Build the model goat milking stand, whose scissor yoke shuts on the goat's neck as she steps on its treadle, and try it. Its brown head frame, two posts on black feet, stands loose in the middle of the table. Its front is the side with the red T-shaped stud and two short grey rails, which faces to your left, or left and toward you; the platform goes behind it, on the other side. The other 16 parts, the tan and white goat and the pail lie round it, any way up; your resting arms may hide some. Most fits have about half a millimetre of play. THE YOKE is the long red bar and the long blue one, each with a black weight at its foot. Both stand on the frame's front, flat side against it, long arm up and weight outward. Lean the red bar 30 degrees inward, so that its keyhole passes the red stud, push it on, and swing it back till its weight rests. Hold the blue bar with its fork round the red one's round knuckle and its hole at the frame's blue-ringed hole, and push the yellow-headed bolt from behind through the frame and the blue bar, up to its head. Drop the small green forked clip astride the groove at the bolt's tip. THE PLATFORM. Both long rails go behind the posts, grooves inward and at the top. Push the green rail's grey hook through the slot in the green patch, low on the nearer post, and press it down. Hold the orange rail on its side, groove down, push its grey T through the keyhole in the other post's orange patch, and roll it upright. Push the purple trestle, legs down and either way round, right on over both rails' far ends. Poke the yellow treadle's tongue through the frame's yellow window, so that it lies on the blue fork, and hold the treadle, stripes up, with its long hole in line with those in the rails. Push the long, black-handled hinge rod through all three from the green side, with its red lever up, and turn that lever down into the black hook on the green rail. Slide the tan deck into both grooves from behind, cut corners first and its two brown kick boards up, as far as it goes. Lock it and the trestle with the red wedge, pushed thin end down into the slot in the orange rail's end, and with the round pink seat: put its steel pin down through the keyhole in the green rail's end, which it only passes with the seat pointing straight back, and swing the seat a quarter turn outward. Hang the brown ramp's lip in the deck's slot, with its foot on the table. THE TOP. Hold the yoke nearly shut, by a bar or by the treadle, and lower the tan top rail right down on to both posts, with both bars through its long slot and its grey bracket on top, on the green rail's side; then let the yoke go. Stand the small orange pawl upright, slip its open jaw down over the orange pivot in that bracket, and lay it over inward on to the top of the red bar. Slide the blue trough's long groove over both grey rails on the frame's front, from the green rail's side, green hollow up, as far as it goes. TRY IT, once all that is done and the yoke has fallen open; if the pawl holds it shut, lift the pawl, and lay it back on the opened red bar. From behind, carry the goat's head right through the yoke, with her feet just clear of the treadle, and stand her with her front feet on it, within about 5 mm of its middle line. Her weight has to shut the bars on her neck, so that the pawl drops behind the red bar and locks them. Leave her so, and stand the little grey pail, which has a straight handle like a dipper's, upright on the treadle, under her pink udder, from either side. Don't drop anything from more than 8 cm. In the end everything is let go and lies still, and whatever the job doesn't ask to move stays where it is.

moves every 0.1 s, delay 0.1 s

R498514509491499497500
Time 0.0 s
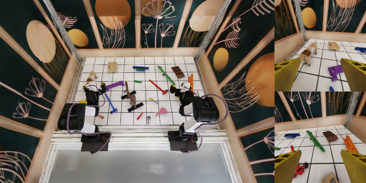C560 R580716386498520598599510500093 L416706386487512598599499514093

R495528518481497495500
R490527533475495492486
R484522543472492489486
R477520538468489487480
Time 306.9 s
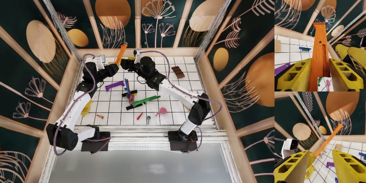C560 R478645388431506572564553556052 L465655385560517578565434464038

R487475526476496551500 L487448499489485454490
R487473525477494551500 L488449498491486456490
R488473526477492551500 L490453497496489466490
R487475526477491550500 L492457496501492476490
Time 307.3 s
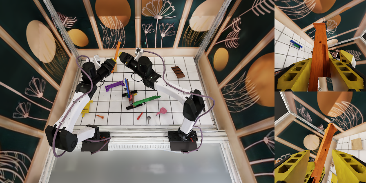C560 R473644392431496572537584540052 L464650386555512583540410486038

R485481527478490546500 L493462496506494486490
R484485528479489542500 L494464496509495493490
R484489527487492529500 L494466496510495496490
R485491526494494518500 L494467496510496497490
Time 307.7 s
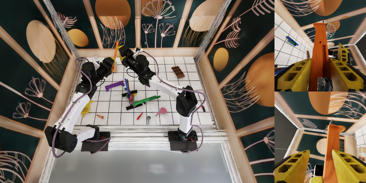C560 R468640399432484572496598518052 L463648386553509584526404494038

R490493519499496511500 L494467496510496498490
R495494512501497507500 L495467495510496498490
R497497508502497505500 L496472495509498498490
R497498508502497504500 L497481497506498499490
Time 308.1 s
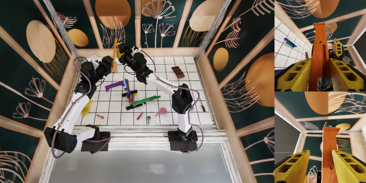C560 R465639403433480571483598511052 L463643385552504586524404490038

R497497507503497504500 L497492500503498500490
R497498508503498503500 L498500502
R498499507502498502500 L499504502
R499500505 L500504502
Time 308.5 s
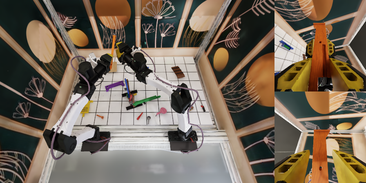C560 R464638404432478570481597512052 L462639384550499586523404486038

R500498502 L500504502
R500498500 L501504501
L501504501
L501504501
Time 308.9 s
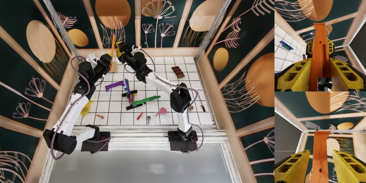C560 R464638405432476569479597513052 L462639384550499587523404486038

L501504501
L501504501
L501504501
L500504501
R495502505 L500504501
R490502509498499499500 L500503501
R487500512 L500503501
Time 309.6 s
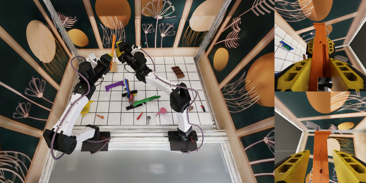C560 R463637406432475569479597514052 L462639384550499587524404486038

R486501513497499499500 L500503501
R489505511496499498500 L500503501
R491508509496500497500 L500504501
R493508508496500497500 L501504501
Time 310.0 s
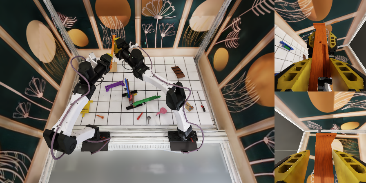C560 R460634409432472568476596515052 L462639384550499587524404485038

R493508508496500497500 L501504501
R493507507497500497500 L501504501
R495506505497500497500 L500504501
R497507504497500497500 L500503500
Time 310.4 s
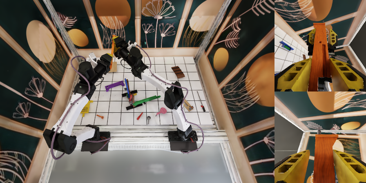C560 R458633411432472568476596514052 L462639385550499587524404485038

R498507502497500497500 L500503500
R498507502497500497500 L500503500
R498507502497500498500 L500503500
R498507502497500498500 L500503500
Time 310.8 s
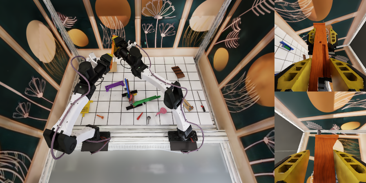C560 R457633411432473568476596514052 L462639385550499587524404485038

R499507502498500498500 L500503500
R499506501 L500502500
R499505501
R499504501
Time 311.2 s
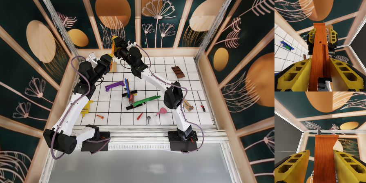C560 R457634412431475568477597513052 L462640385550500587524404486038

R499503501
R500502501
hold
hold
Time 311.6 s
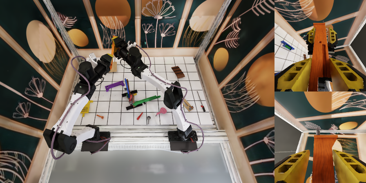C560 R457635412431476568478597512052 L462640385550501587525404487038

hold
R501500500
R501500499500500502500
R501502499
R501505499
R500505500
R500503500500500501500
hold
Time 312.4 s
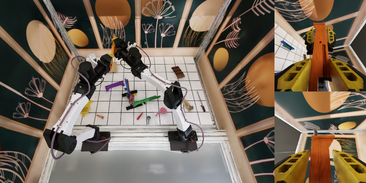C560 R457636412431477569478597511052 L462640385550501587524404487038

hold
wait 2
R500499499501500502460
R501499500501500502460
R500500500500500501463
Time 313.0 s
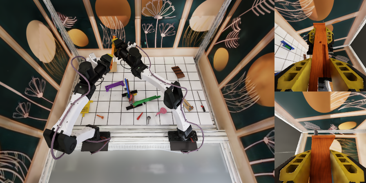C560 R457636412431476569478597511038 L462640385550501587524404487038

R500499500500500501463
R500498500501500501463
hold
hold
